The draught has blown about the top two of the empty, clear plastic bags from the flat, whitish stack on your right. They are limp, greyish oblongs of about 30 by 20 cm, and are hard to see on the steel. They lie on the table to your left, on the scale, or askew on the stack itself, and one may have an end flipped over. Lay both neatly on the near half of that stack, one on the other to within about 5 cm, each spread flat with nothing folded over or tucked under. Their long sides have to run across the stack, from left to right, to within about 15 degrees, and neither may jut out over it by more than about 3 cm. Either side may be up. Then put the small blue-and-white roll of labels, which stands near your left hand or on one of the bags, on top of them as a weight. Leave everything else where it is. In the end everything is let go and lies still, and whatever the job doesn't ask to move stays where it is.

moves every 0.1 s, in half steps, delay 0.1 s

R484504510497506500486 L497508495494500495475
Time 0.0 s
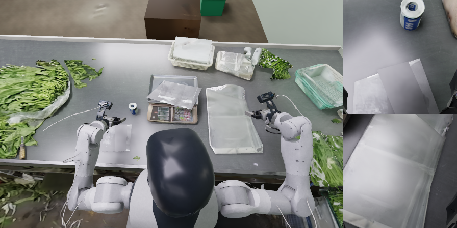C559 R614711390472558576593496537127e633713275 L419738395523560577596499472126e391742282

R466510518494510500487 L492516488487500491475
R433520531491516498478 L482530481475500483465e469468496
R414528544487524499485 L477538475467498477478e457454494
R394536548483526498478 L465548470460498476469
R393542552480530496485 L468552467457498473479
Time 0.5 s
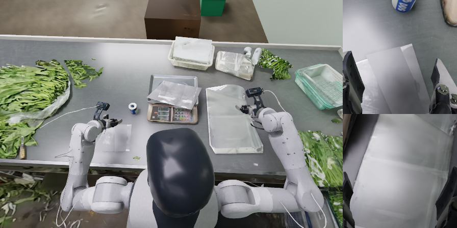C559 R597714400485563576598502517096e632697282 L417747388536571560593475474077e387737281

R389546554480530493478 L468550470457498473469e471458506
R389544554481530494485 L471550469457498473479e463450505
R387540556483530495478 L465556467456498475470
R385536559483528498485 L469556465456498472479
R384534560484528500478 L473550471460498473484e476452519
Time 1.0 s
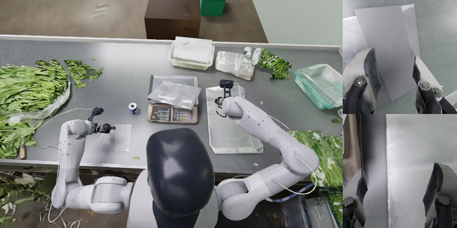C559 R570724414508575566599501487062e614667308 L410759379556577531582444490030e381728284

R385534562484532500485 L473548471461500474494e467434522
R404534549487524499478e351450577 L471544472465500483500
R439526542494518495485 L477538477471498488500
R467524529497514497481 L486524485482500490500
R474522520498508499488e442498521 L488520489487500494500e490466518
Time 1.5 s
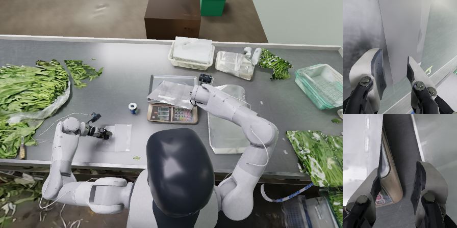C559 R549732425519581555595499468031e586660328 L406768373569571511571430506025e376718289

R478522516498506499493 L492510493491500498500
R478522516498506499500 L494506498
R477524511497506500500
R477522511499506502500e451500510 Le492472503
R482520511e452496506 Le490466502
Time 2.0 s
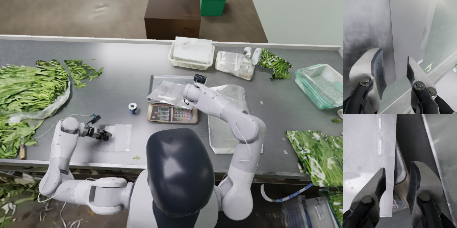C559 R543738427521583552593500462025e576661333 L406768373571570509569428508025e375714291

R489512512500504497500 L493504496
R495506509
R493508505
R496506502e477492496
Re478488494 Le494480500
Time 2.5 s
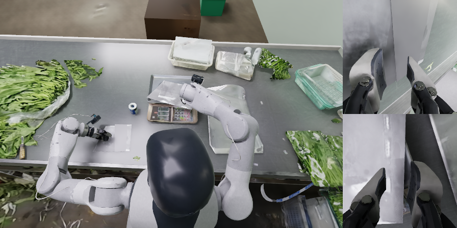C559 R540740429522583551592500461025e569661334 L405769372570571508570429509025e374711292

R505494504 Le496482502
R504496501
hold
hold
hold
hold
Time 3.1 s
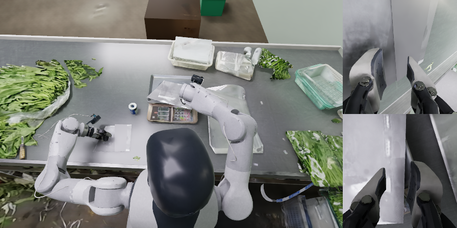C559 R541740429523583552592499461025e567660333 L405769372570571508570429509025e374709292

hold
hold
hold
L504502501
L510504501
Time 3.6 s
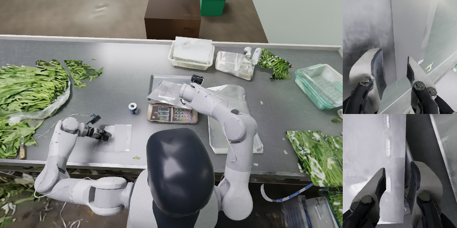C559 R541740429523583552592499461025e567660333 L405769373570571509570429509025e374709292

L513506501
L510506498
L510506498e497488503
L511508499e498486506
L511508499
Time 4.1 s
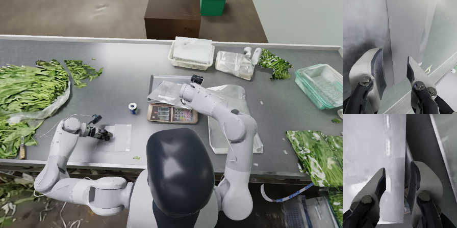C559 R541740429523583552592499461025e567660333 L407770373570571509570429509025e374708292

L508504499
L508504499
L511506499
L514508499
L510506498
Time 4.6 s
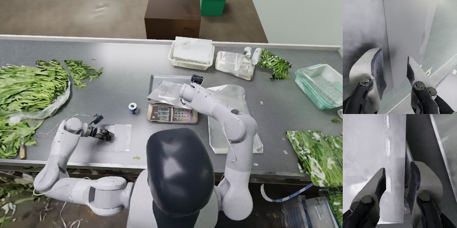C559 R541740429523583552592499461025e567660333 L409771373570571509570429509025e374707292

L510508498
L511510499e499490507
L513512498e501490508
L510510498
L510508501
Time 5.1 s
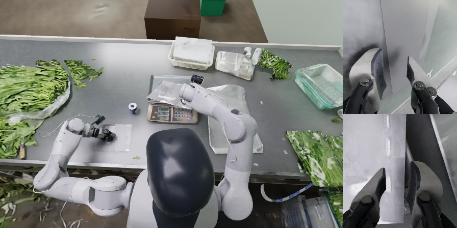C559 R541740429523583552592499461025e567660333 L411773373570571509570429509025e374707293

L511510499
L500500500
L500500500
hold
hold
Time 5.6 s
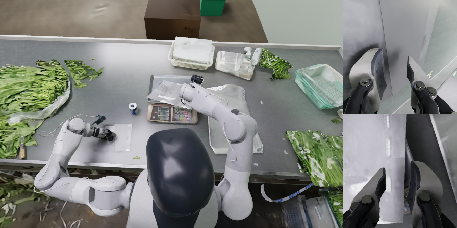C559 R541740429523583552592499461025e567660333 L412773374570571509570429509024e374707294

L501504498500500500475
L501508498500500500475
L501508498500500500487
L501508498500500500494
L500506500500500500494
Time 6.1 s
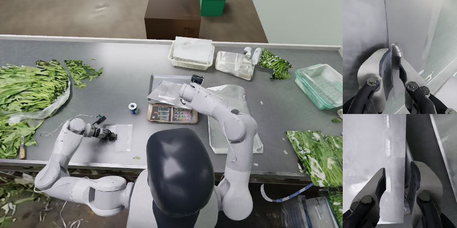C559 R541740429523583552592499461025e567660333 L412774374570571509570429509006e374707294

L500504500500500500494
hold
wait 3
R502506501
R503510500500502500500
R504514498e479494497
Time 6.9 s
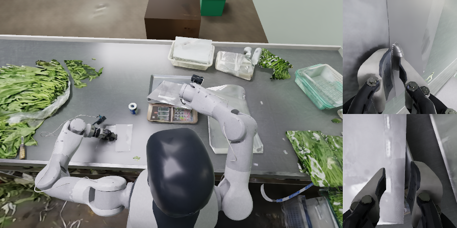C559 R541740429523582552592499460025e567660333 L412774374570571509570429509006e374708294

R503516497e470490495
R507510501501502496500
R507510501
R503514500
R501516498e467494495
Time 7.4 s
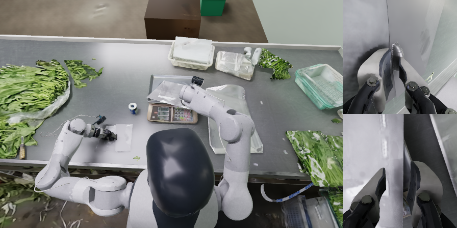C559 R542743429524582552591499459025e563659333 L412774374570571509570429509006e374708294

R501516498e461490493
R507508501
R507510501
R500512500
R498516499e477502499
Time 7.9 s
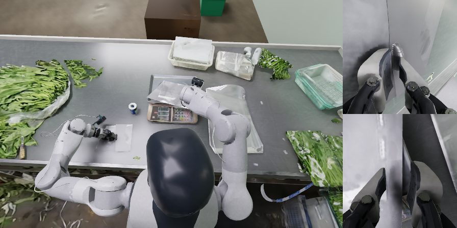C559 R542746429524582551591499459025e559658332 L412774374570571509570429509006e374708294

R498516499e473500498
R503512500
R500500500
R500500500500500500500
hold
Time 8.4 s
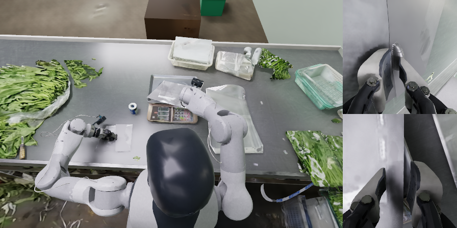C559 R542747430524582552591499459024e556658332 L412774374570571509570429509006e374707294

hold
hold
R500502500500500500476 L503482500500500506494
R500500500500500500476 L504464498499502513494
R500500500500500500487 L508440499498504520494
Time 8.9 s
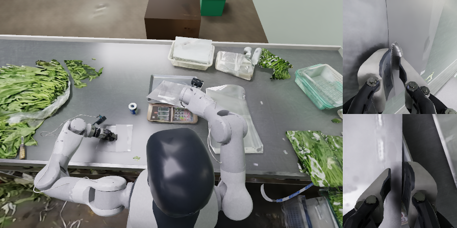C559 R542747430524582552591499459009e556658332 L412772373567574508573433509006e373706293

R500500500500500500492 L514426502499506526494
R500500500500500500492 L513444503501504517494
R500498500500500500492 L520450502501504517494
Re488496495 L522448496497504524494
Re486496495 L538436499500506527494
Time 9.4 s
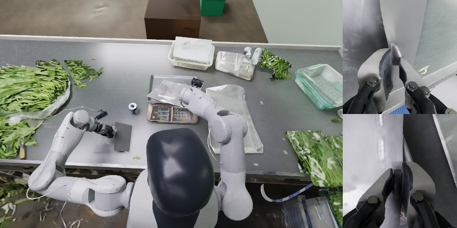C559 R541747430523582552591500459009e556658332 L416759373550586504586450509006e373700294

L541440502500506527494
L554448499502508525494
L554458499502506523494e508474536
L544472496500506516494
L530482497500504516494
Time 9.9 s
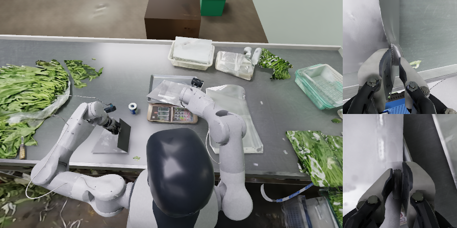C559 R542747430524582552591499459009e555658331 L426748372531595502595469505006e374697301

L527486497499502513494
L527486497499502510494
L521490497501502508494
L517492496499502507494
L511494496
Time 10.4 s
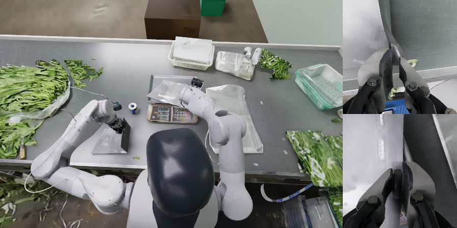C559 R542747430524582552591499459009e554658331 L432746372522598501597478504006e376692306

L510494498500502503494
L510494498499502504495
L513494498500500506495
L511494499500500506495
L510494498
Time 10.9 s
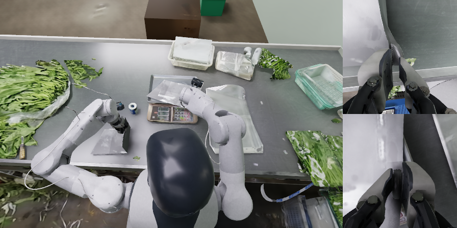C559 R542747430524582552591499459009e554658331 L435745371518598501598482503006e377689308

L506496500
Le500486500
Le500488500
hold
hold
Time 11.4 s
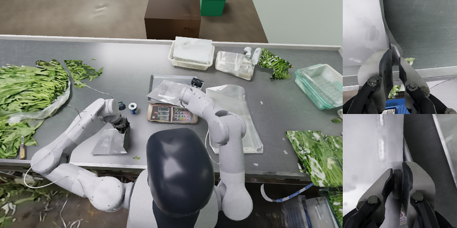C559 R542747430524582552591499459009e554658331 L435745371518598500598482503006e377687309

hold
hold
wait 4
R515488495500498500492 L518506497499502507495
R530474489500496500492 L535510496499502513495
R561448479498492499492 L563520492498506520495
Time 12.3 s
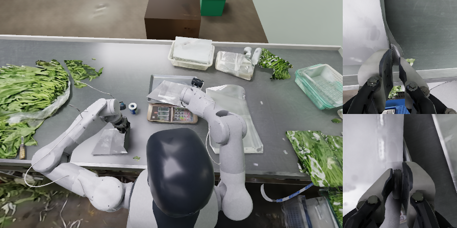C559 R544745429523582553592499461009e558654328 L438745371513599500599487503006e380686313

R579432468498490499492 L577526491499508526495
R594436447500486500492 L577540488500508527495
R599452427499482502492 L563552492502506525495
R597478404497482500492 L549560492499506523495e590384558
R591494396500482500492 L528560498502502525495e608374552
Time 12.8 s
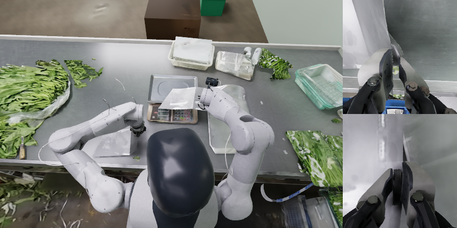C559 R565732414515582555597498476009e573642311 L457756368496600498600504497005e394679329

R585504391499480502492e593474400 L506558505505500525495e592416541
R585504391499480502492e592484395 L496556507504500520495
R582504391500480503492 L503554503501500511500
R584506392500482503492 L506554500499500510500
R590516409499484502492 L504546498499500507500
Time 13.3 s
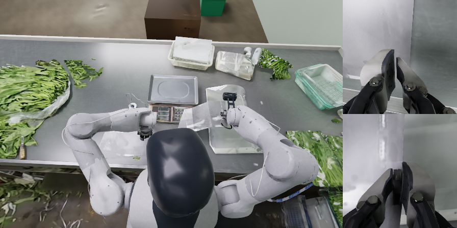C559 R586733388504582557600498496009e592637288 L460770369482598500598518498000e411666337

R594526429499486502492 L501536498500502506500
R594542457e556528467 L501520498e526492510
R594552478e556534493 L501508498e526480504
R589558495 L498500506
R590562504 L497500503
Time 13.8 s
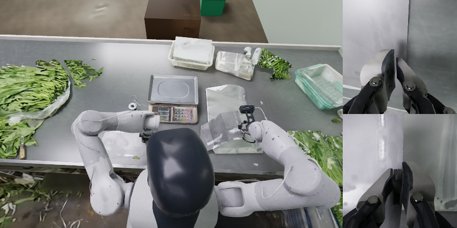C559 R609743378499582557600498504009e604643279 L460775368480598500598520498000e417665340

R578562505
R570558505 Le528472498
R561554503 Le535466496
R558554503 L493498505
R553554504e538544517
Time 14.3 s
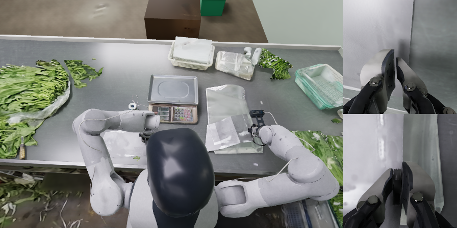C559 R626756380499582557600499503009e613651285 L459775369479598501598521497000e421662340

R553556504e538546514 Le532472496
R546558503 Le541464496
R543558503 L493496508
R530548502
R521536503
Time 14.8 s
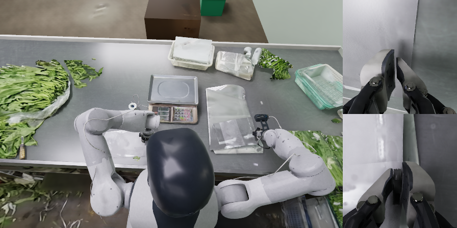C559 R637770380500583556600499502009e620660289 L460775369479598500598521497000e424658339

R509520502 Le534476495
R503508500 Le531478495
L496498505
hold
hold
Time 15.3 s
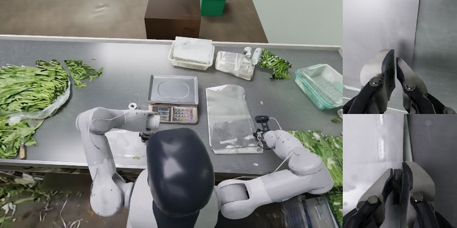C559 R638772380500583556600499502009e622663291 L460775369479598501598521498000e427656339

hold
hold
hold
hold
hold
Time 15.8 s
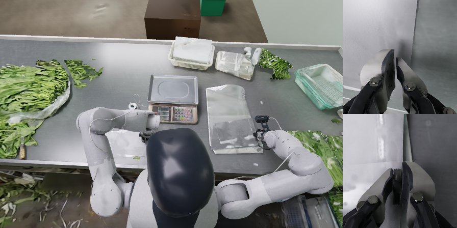C559 R638772381500583556600499503009e622663291 L460775369480598500598520498000e428655338

hold
R500500500500500500516 L494480500
R500500500500500500516 L489458504
R500500500500500500513 L475428513504500498514
L466410518507502498507e478434443
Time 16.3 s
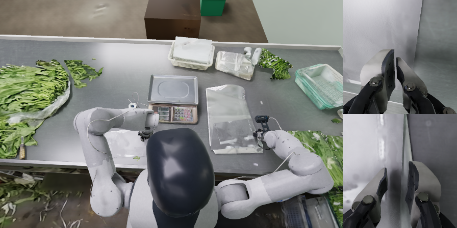C559 R638772381500583556600499503023e621662290 L458767369480598501598520497002e424651333

R500480500 L454422531525512490527e444442427
R500458500 L446442543540522482522
R479430500 L440456535541522477540
R456416496499502502500 L440458538543522479528
R412438495496500502500 L442464539543520479540
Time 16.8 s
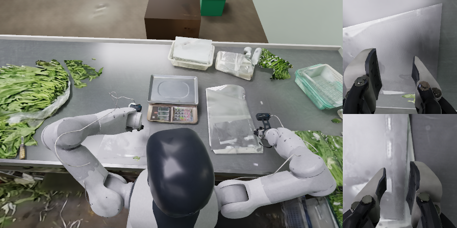C559 R634760380499583556600500502023e618657287 L445751381498594535598509484051e405644315

R379468492495500503500 L443466541541520477528e394542412
R357486487492498506500e482478484 L447478549541520477538e403560429
R359486488493498505500e486484488 L454488558545520476525
R359482491495498506500 L461514578544518477514
R359484488493498505500 L467534596543516479500
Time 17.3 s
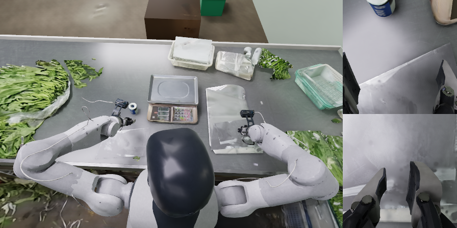C559 R602755378497586551600504500023e611649285 L434745398526569568593500464099e386655303

R360484489492498503500 L473546585534512485500
R359486488492496503500 L483546571526508488500
R360488487492496503500e488500535 L493536550518506492500
R360488487492498503500e487504545 L494528534511504496500e502538531
R357488487492498506500 L498514517504502498500e498524511
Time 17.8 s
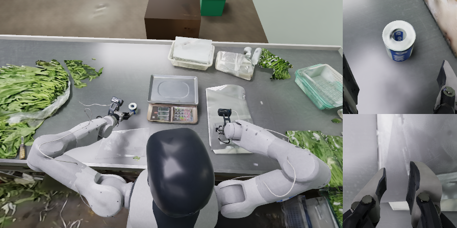C559 R568751375494589545600508497023e605646293 L430754415538548579590501456099e384667312

R359486488493496505500 L498504506
R360490489495496503500
R362492491495496503500
R362500488492496503500
R362506491492498503500
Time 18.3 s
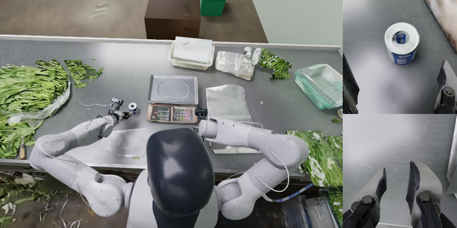C559 R534749373490592539599512497023e592646308 L430754416538548579590500457099e383669313

R362516491495498503500
R363522489495496503500
R367532488493496502500
R369536492493498502500e379518541
R370546490493498502500e375526534
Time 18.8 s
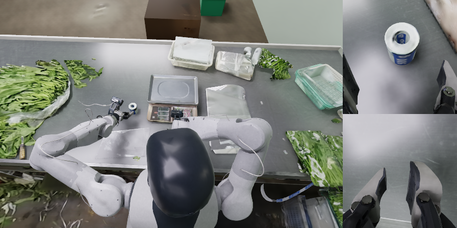C559 R500755370487593533599515496023e568649322 L430754416538548579590500457099e383670313

R372548494494496500500
R380550491494496500500
R386548491495498503500
R406540492
R420534494496500502500
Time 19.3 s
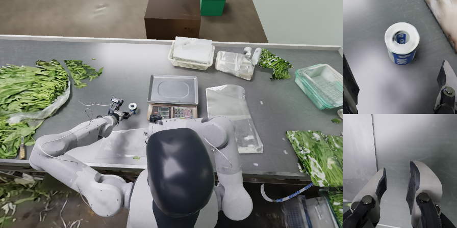C559 R471766369485594529599516497023e544659329 L430754416538548579590500457099e383670313

R444524497e466546518
R461518495497498500500e483538517
R480510496
R492504493
hold
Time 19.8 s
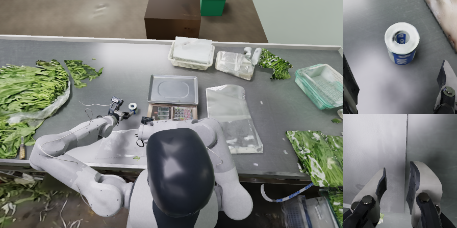C559 R462770369484595528599517498023e537666332 L430754416538548579590500457099e383670313

hold
R501508498
R501512498
R501514498498502499500
R500514500
R500516500e505520512
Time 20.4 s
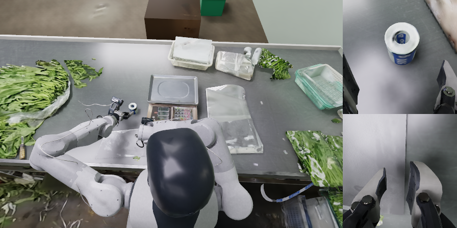C559 R462772368485595527599517497024e537668332 L430754416538548579590500457099e383670313

R501514498e508520515
R498514496
R498512499
R498512499
R498514499
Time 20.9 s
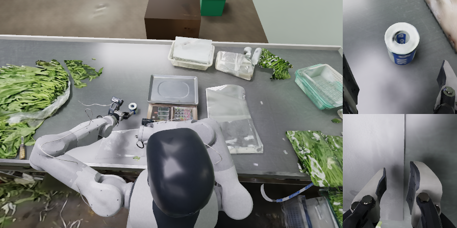C559 R462775368485595527599517497024e537671334 L430754416538548579590500457099e383670313

R498514499
R499514502
R499514502
R500500500
R500500500500500500500
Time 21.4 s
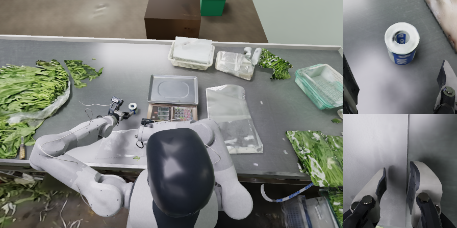C559 R461776369484595528598517497024e536672335 L430754416538548579590500457099e383670313

R500500500
hold
R501500498500500500476
R501500498500500500476
R501502498500500500488
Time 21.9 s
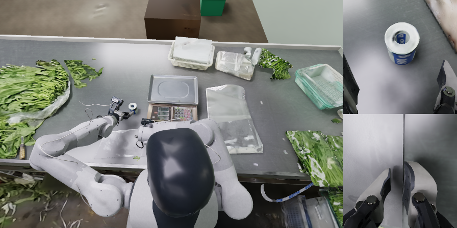C559 R461776369484595528598518497008e536672335 L430754416538548579590500457099e383670313

R502500501500500500492
R502500501500500500492
R502500501500500500492
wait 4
R513482501
R526466501
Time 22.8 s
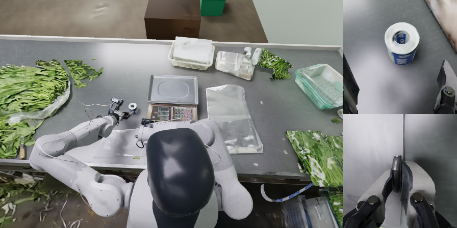C559 R462775369484595528598517497008e539670334 L430754416538548579590500457099e383670313

R546434503
R560412502
R573394508501500498492
R580392506
R593400507500498500492e574416437
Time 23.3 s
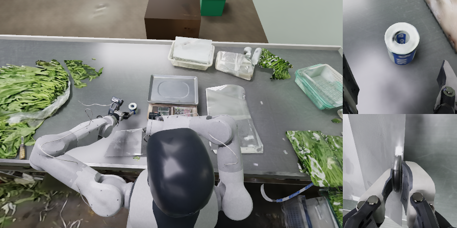C559 R478754370485595527599516497008e555656329 L430754416538548579590500457099e383670313

R604414509e573420426
R623432517
R630448515503500500492
R630460510e587470438
R632464510500500500492e579474431
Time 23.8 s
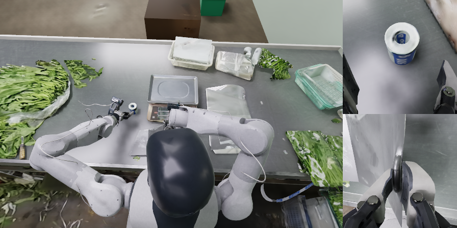C559 R508738373483595526598517499008e577644314 L430754416538548579590500457099e383670313

R637468514
R635474512
R634486511
R635494512
R635500512
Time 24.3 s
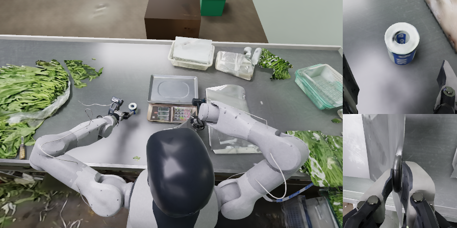C559 R542733376484595527599516500008e596643299 L430754416538548579590500457099e383670313

R635500512
R637500514
R637500516e557536465
R637502516e555540471
R634502514
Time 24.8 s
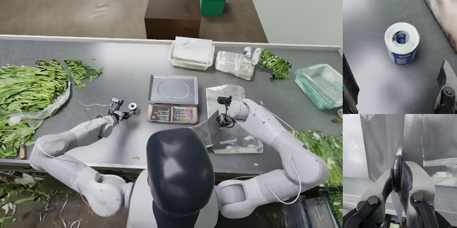C559 R576734379484595527599516500008e611650290 L430754416538548579590500457099e383670313

R629512514
R623522514
R610536511
R601546509
R594556508
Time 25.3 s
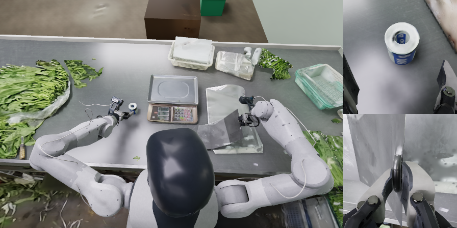C559 R606740382484595527599516500008e619659288 L430754416538548579590500457099e383670313

R591560508
R581560507e525546517
R574558506e522546517
R561554506
R557550508
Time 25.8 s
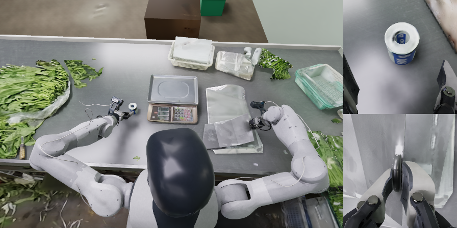C559 R625754383484595527599517500008e624668291 L430754416538548579590500457099e383670313

R553552506
R553552506
R550556504
R546558505
R533548502
